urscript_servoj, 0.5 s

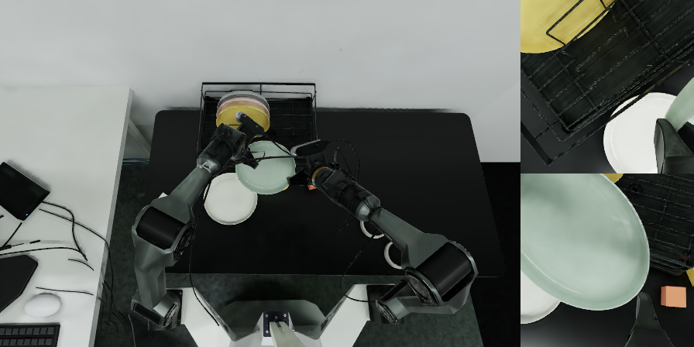R joints 35 94 -59 -15 27 29, 354 -92 227, 50 21 -84, 30 -95 -6, 33. L joints -28 117 -92 4 56 9, 415 91 203, 24 -5 -97, -65 -75 -12, 4. Camera 30 40 1094, 34 -1 -94, -3 -100 0
servoj([0.6134, 1.6442, -1.0330, -0.2671, 0.4780, 0.5037]) # right
rq_move(171) # right
servoj([-0.4877, 2.0395, -1.6127, 0.0767, 0.9720, 0.1557]) # left
rq_move(245) # left

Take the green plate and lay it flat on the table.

servoj([0.6163, 1.6463, -1.0358, -0.2739, 0.4682, 0.5062]) # right
rq_move(173) # right
servoj([-0.4921, 2.0290, -1.6018, 0.0665, 0.9658, 0.1687]) # left
rq_move(255) # left
